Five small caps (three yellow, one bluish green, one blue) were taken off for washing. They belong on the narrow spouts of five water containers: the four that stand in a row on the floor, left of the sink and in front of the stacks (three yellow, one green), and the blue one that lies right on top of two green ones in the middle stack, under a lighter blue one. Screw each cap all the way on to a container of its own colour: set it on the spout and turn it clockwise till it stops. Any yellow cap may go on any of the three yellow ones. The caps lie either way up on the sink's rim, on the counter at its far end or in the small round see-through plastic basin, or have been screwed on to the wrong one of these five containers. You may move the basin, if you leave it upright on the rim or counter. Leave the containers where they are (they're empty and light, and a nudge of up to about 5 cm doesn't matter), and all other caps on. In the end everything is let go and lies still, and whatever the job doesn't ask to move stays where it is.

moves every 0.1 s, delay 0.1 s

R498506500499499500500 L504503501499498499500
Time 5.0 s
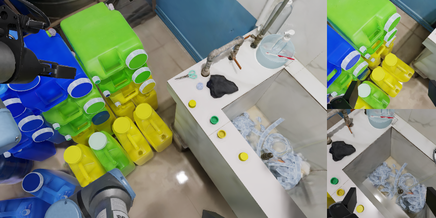C570 R609613285510586551598500481088 L431619322512588545597498477087

R496512499498498499500 L508506502498497498500
R490531497493493498500 L522518507494490495500
R485546496490490497500 L533526511491485493500
R480563494486487497470 L547536516487477491464
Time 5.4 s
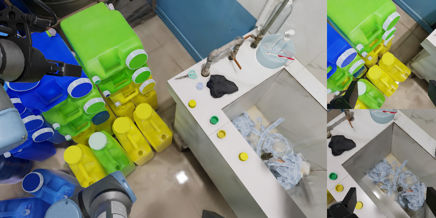C570 R606622284509589545599496488088 L437624324512590541599492488087

R478569493486486497470 L550539518486473490464
R477573492486484497471 L554542520486469490465
R477573493486483497486 L554542520486467491480
R477573493486483498500 L555542519486466492500
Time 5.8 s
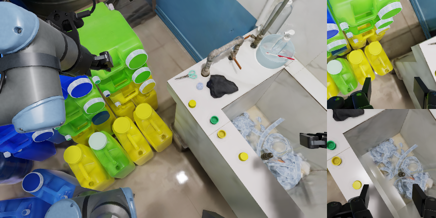C570 R598648281505595530599492508058 L456639331511595529594481527051

R477572493486484498500 L555542519487464493500
R476572492488484499500 L555542519489463494500
R476572493488484499500 L555542519489463495500
R476571492488483500500 L555542518490462496500
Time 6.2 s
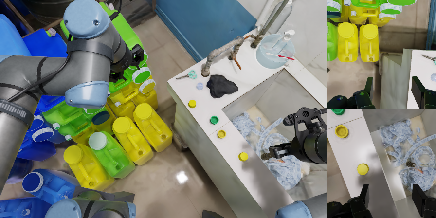C570 R589675278503599515595493530058 L476654339508598519569481569051

R475570492488483500500 L556542517490462497500
R478558493491486501500 L557543515492461498500
R481548495492488501500 L557542515493461498500
R489529498495493501500 L558542514494460498500
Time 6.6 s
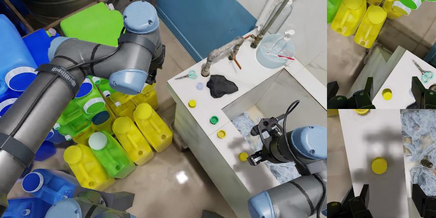C570 R581697275501600503588498547058 L496670345504599511527489596051

R493518498497495501500 L558542515494460498500
R498506499 L559542514494460499500
R499503500 L559541515495461500500
L558540514496461500500
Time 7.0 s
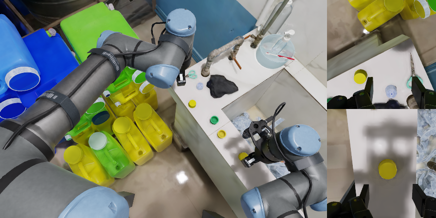C570 R580701275500600500586500551058 L517685350502600505476496597051

L556539514496462501500
L547533512496468501500
L539527510497474501500
L523517506498484500500
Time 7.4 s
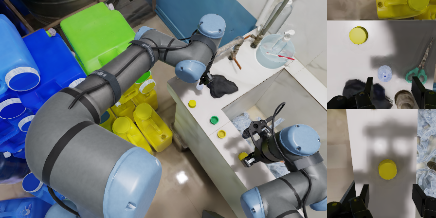C570 R580702275500600500586500551058 L535697355500600501438499579051

L514510503499490500500
L505504501
L502502500
hold
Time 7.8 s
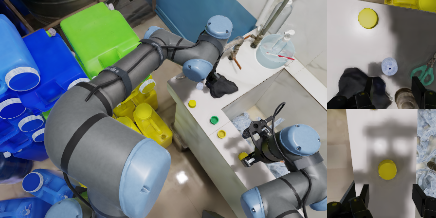C570 R580701275500600500586500551058 L538700356500600500432500573051

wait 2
R499503500 L500503500
R499506501 L500506500
R499515501 L500516500
R498523502 L500524499
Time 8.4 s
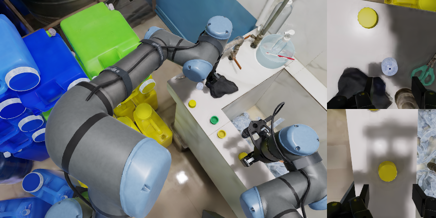C570 R579703276500600500586500551058 L538702356500600500432500573051

R498531503 L499532499
R497533504 L499534498
R498529502 L499531498
R498523501 L500526499
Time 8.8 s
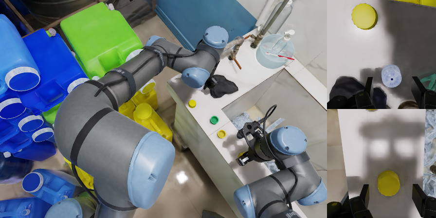C570 R578714277500600500586500551058 L538713356500600500432500573051

R499513500500500499460 L500516500500500500460
R500507500499500499460 L500509499500501500460
R500502499500500499460 L500502499500501500460
R501501499499501500460 L500501499500500500464
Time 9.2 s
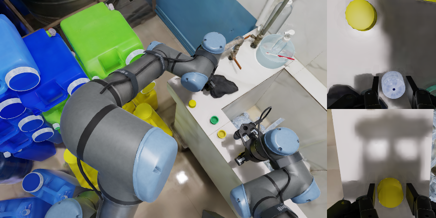C570 R578718277500600500586500551032 L538717355500600500432500574032

R500499499500500500468 L500500500500500500468
R501498499500500500468 L500499500500500500468
R500491499500500500468 L500492500500500500468
R501484499 L500485500
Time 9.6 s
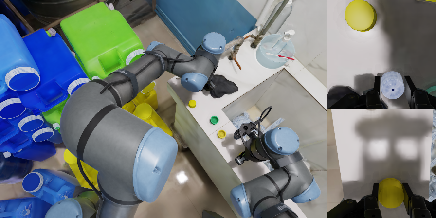C570 R578717277500600500586500551032 L538717355500600500432500574032

R500476500 L501476501
R500475500 L501473501
R500481499 L501478501
R500489499 L500486500
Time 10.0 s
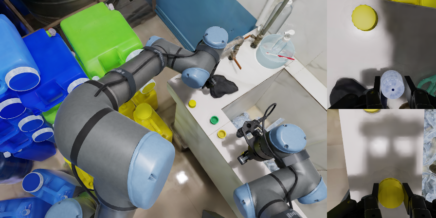C570 R578708277500600500586500551032 L538708355500600500432500573032

R500497499 L500494500
L500496500
hold
hold
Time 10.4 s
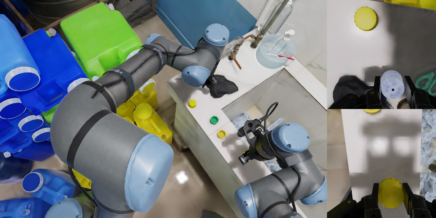C570 R578707277500600500586500551032 L538707355500600500432500573032

hold
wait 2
R494498500500498500490 L495498500
R488497500500496500490 L489497499500500498490
R468494499500488500490 L470493495501499494490
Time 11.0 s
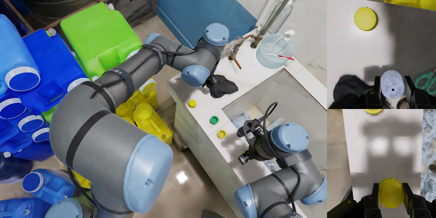C570 R576707277500600500585500553032 L536706355500600500432500573032

R452492499500483500490 L455490492502498491490
R435497499500477500490 L439490489503496488490
R429504500500477500490 L434493489504496487490
R427518501500478500490 L429501488506495486490
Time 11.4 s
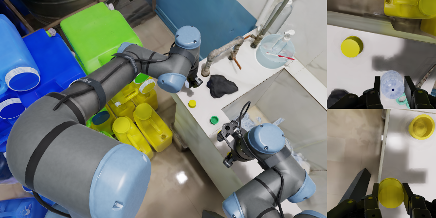C570 R555706276500600500569500572032 L517703351514599504430507571032

R430526503500480500490 L429504489508494486490
R436539505500483500490 L428510491510493486490
R440544507500485500490 L429512492511492486490
R446552508500489500490 L429516494511491487490
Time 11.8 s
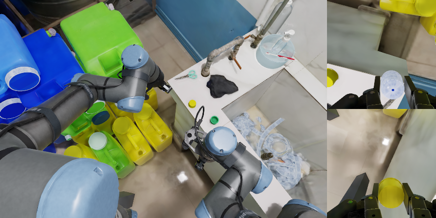C570 R531719277500600500551500586032 L491706347530594518426511566032

R449554510500491500490 L428518495510489488490
R454558511500493500490 L428521496508488489490
R456560512500494500490 L428522496508487490490
R459562512500495500490 L430523494506485490490
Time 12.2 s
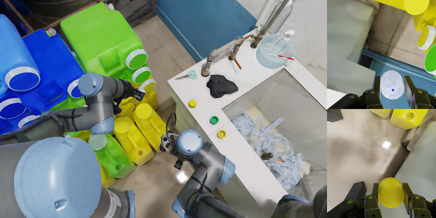C570 R513739281500600500542500591032 L464713345539586534418515556032

R460563513500496500490 L430524492504484490490
R461563514500496500490 L432525489501482488490
R461564515500496500490 L432527487500482487490
R461564516500497500490 L435527483499479483490
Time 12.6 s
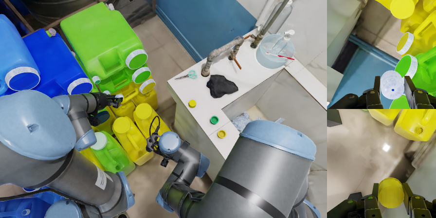C570 R498762285500600500538500593032 L439722341542578546411525537032

R461565516500497500490 L436528481499478481490
R462565515 L440526477498475476490
R462565515500497500490 L442524476498474474490
R463565515 L447517475500471468490
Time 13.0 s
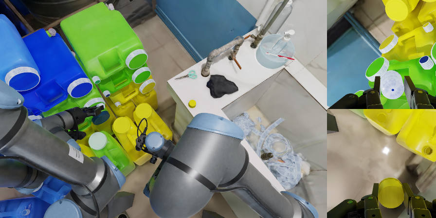C570 R484786291500600500535500594032 L417731333546567558414551510032

R463566515500497499490 L451513477502469466490
R467565514500497499490 L456503481506468464490
R469563513500497499490 L460497485507469465490
R476552510 L460489489510469467490
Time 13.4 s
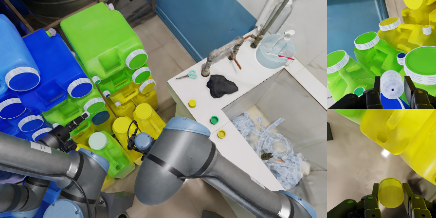C570 R471809296500600500531500595032 L400733326543542580446583486032

R481542507500498500490 L460486491511469469490
R491524504 L457483493513469472490
R495514502 L455483493514470474490
R500504500 L452484492513470478490
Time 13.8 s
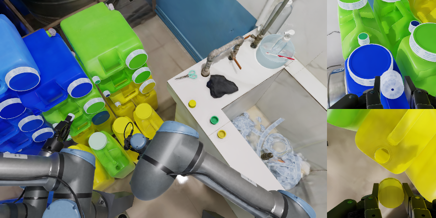C570 R466820298500600500530500595032 L384727322518515597486598487032

R500503500 L449486490512469481490
L448490487510469485490
L447494485509468487490
L448501483505469493490
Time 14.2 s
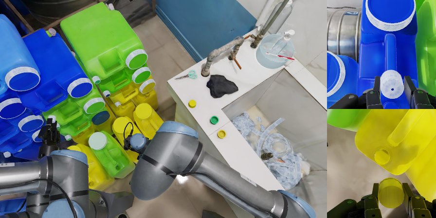C570 R465820298500600500530500595032 L365723318481501598509600501032

L448505483501468497490
L455507485496473505490
L464505488495477508490
L478503493495486508490
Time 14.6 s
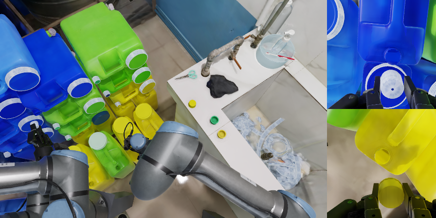C570 R466821298500600500530500595032 L348725312448501585505600502032

L486501496497491506490
L495500499499497503490
hold
hold
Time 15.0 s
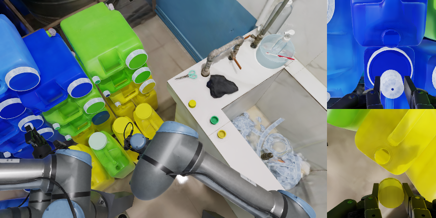C570 R466821298500600500530500596032 L345725311441500581500600500032

hold
R498502500 L501501501503500496490
R496504500 L502501502505500492490
R489511501 L506500507515500479490
R483517501 L509499511522500468490
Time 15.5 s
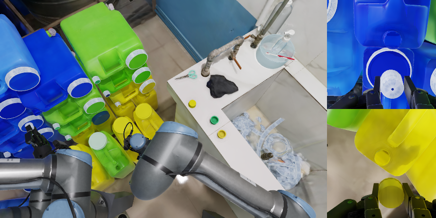C570 R464822298500600500530500596032 L346725312441500581510599507032

R479522501 L512499515530500456490
R479523500499499499490 L513499515532500452490
R485521500 L513499517534500450490
R491518500 L513499517535500450490
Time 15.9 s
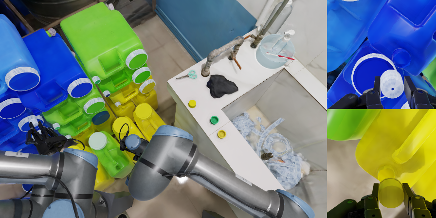C570 R457830299501600500529500596032 L350725318442500581561567543032

R498515499 L510499516530500457490
R499514499 L508499515526500463490
R500510499 L501499514513500480490
R500506500 L497499513505500492490
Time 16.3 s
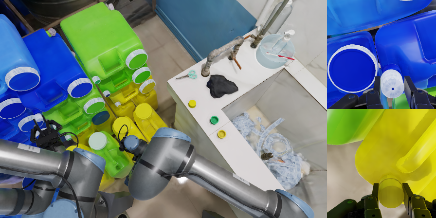C570 R457835298501600499529500596032 L353724323442500581581514558032

R500503500501500501514 L494499510496500507490
R500504500501500501511 L495499509493500512490
R500504500500500500511 L495500508488500518490
R500504500500500500507 L495501507485500521490
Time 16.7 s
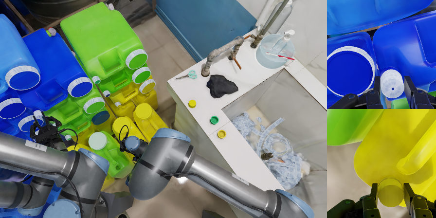C570 R457837298500600500529500596044 L351724327442500581578528556032

L495501507483500524490
L496500506483500524490
L496500506486500521490
L497500506489500517490
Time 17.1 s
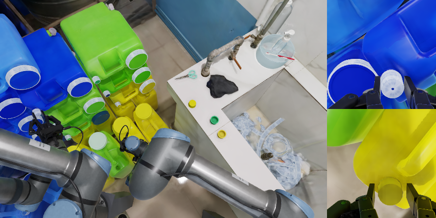C570 R456837298500600500529500596043 L349725329442501581565561546032

L497500505491500515490
L499501504490500514490
L499501501492500511490
L500501500494500508490
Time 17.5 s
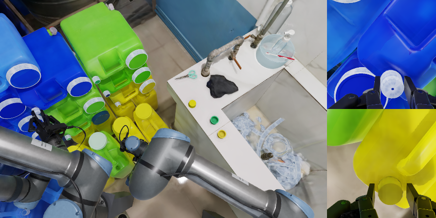C570 R457837298500600500529500596043 L348725330442500581552576538032

L500500500497500503490
hold
hold
hold
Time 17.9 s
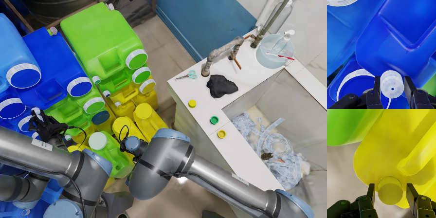C570 R457837298500600500529500596043 L348725330442501581550579536032

hold
R500500500500500500460 L501500500498500504490
R500500500500500500460 L500500500496500507490
R500500500500504500460 L500501500487500520490
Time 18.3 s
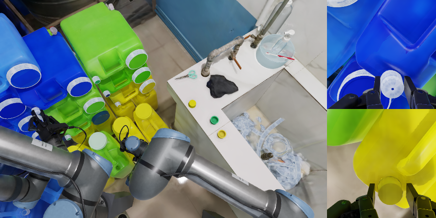C570 R457837298500600500529500596032 L348725330442500581547581534032

R500498499500508500468 L500501499479500530490
R499498500500528500468 L501501499470500543490
R499498500500545500468 L501501498467500548490
R498498501500560500490 L501501498466500549490
